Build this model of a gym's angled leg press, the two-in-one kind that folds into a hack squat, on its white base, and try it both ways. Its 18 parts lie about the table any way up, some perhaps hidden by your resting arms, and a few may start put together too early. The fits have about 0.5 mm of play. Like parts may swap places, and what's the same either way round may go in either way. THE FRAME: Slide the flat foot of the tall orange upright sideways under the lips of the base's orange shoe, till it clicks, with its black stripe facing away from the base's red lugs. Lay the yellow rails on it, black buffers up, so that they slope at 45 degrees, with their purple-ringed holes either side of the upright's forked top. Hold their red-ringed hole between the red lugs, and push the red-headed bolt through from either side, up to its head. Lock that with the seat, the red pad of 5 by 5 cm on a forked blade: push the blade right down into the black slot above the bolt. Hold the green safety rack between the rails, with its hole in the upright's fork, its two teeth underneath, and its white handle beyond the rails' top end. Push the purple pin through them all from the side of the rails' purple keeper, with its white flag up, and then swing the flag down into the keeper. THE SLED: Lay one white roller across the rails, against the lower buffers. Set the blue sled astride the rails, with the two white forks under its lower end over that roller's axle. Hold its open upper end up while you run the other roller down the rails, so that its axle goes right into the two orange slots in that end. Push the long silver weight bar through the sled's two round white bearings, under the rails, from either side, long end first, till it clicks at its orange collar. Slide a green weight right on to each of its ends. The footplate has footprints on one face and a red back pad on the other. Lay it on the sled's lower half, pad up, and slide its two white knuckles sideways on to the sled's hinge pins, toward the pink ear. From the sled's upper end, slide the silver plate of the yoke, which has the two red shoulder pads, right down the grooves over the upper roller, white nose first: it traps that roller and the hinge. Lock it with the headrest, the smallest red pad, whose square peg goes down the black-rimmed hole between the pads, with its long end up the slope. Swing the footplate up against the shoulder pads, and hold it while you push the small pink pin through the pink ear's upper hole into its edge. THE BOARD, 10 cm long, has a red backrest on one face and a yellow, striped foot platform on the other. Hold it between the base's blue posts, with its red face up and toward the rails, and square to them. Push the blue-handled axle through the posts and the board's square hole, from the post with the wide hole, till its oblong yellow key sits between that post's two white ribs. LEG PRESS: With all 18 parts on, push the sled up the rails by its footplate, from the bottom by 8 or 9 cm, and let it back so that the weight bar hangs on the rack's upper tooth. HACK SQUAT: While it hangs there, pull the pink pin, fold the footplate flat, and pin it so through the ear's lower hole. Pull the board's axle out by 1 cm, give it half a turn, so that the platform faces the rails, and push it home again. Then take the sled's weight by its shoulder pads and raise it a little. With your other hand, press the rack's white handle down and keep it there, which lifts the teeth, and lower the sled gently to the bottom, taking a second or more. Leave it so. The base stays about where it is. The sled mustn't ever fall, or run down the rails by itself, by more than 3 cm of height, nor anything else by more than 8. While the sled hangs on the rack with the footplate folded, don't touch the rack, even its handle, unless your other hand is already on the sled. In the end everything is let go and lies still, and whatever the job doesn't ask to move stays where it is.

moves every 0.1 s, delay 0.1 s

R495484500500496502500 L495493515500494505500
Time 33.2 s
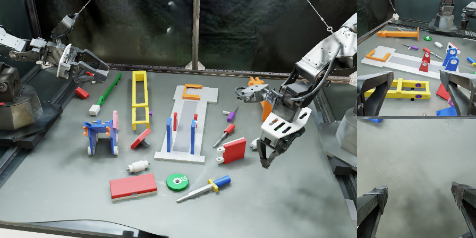C534 R553625398483598506568507573066 L454602461595530505492509599067

R489467500500492504500 L491486529501487510500
R478445500500485509500 L489479542498482518500
R471432502500480513500 L487476551495479523500
R471425506501477516500 L482476554489477527500
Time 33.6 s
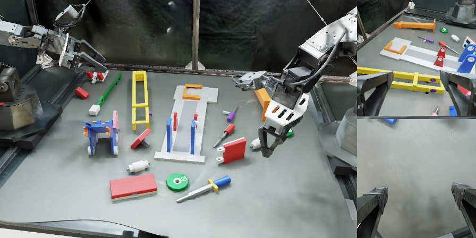C534 R550614398478597505555509583066 L451598471587545520476504597067

R473422509502476517500 L479478555485475529500
R477420512504476519500 L474479555483474529500
R481419514506476519500 L469479555482474529500
R487422516508478519500 L463479555481473528500
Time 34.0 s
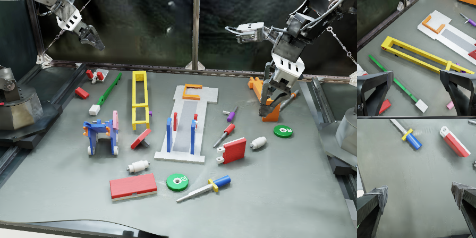C534 R542590401460592498522512597066 L443592491556577532446505584067

R491425518509480519500 L459479554480472526500
R495437516508484516500 L463482544484476520500
R497449513507488513500 L467485535487480515500
R498468508503494508500 L481489519493489508500
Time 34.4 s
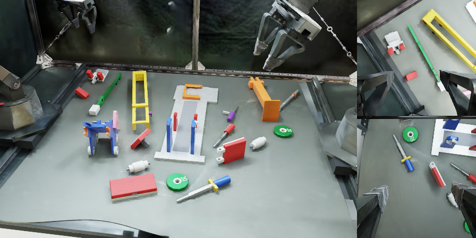C534 R540568407444583496495502600066 L430588508519595523422501563067

R497482503500499505500 L491492509498494502500
R497490501499501503500 L498493503
R497492500 L500493503
R497492500 L499493503
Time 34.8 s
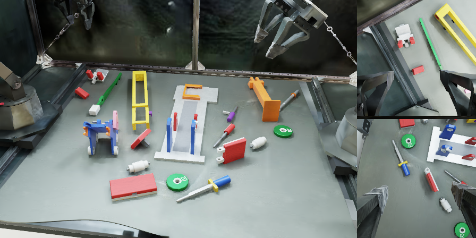C534 R540563408441581495491499600066 L426587511513597520418499558067

R497492500 L499494503
R497492500 L500494502
R497492500 L499494502
R497492500 L499494502
R497494500 L499494502
R498496500 L499494502
R498498500 L499494502
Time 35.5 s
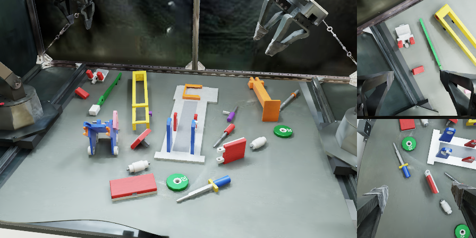C534 R540562408440580495491499600066 L426587511513597520418499558067

L499495502
L499495502
L500497501
L500498500
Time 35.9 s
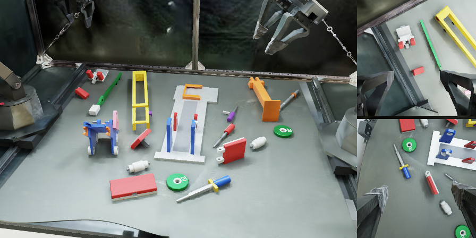C534 R540561408440580495491500600066 L426586512513597521418499557067

L500498500
hold
L500498500
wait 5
R485495503500500502500
R470490506500501505500
R450500514500503509500
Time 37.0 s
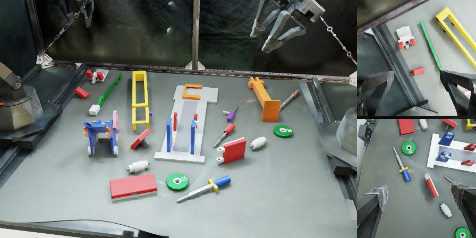C534 R536560409438578495492500600066 L426585512514597521418499557067

R438512519500503512500
R437523526500504514500
R442530530500504513500
R457530528500504510500
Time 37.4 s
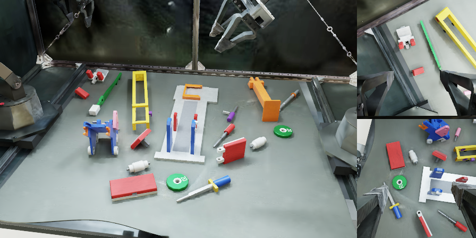C534 R515564416427568498497499600066 L426585512514597521418499557067

R470526524500503508500
R486517513500501504500
R496509505
R502505499
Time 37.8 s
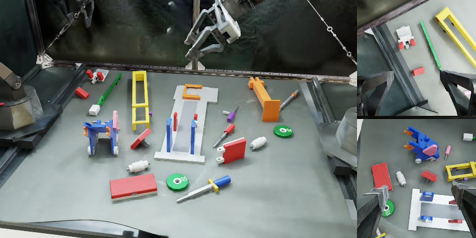C534 R504570424421561501501499600066 L426585512514597521418499557067

R503505499
R503504499
R503504499
R503504499
R503504499
R503504499
R503504499
R503503499
R503503499
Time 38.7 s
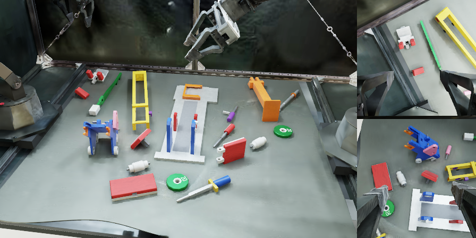C534 R504571424421562501501499600066 L426585512514597521418499557067

R502500499
hold
hold
hold
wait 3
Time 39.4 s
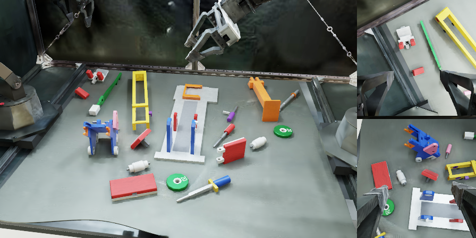C534 R505572424421562501500499600066 L426585512514597521418499557067

hold
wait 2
R494490513501504501500
R488481525501508501500
R479478548501516502500
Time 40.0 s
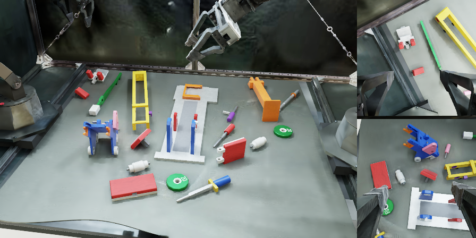C534 R504571425421562503502498600066 L426585512514597521418499557067

R474482565500520502500
R474489575501522503500
R476493579501523503500
R480495577502522503500
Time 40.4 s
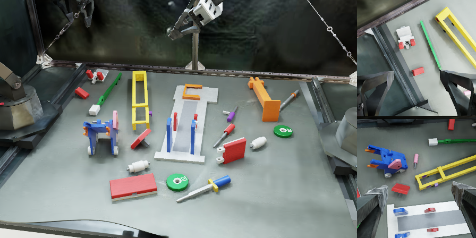C534 R497567447424561521525498597066 L426585512514597521418499557067

R484496575502520503500
R489497562502516503500
R493497550502513503500
R495495528501507503500
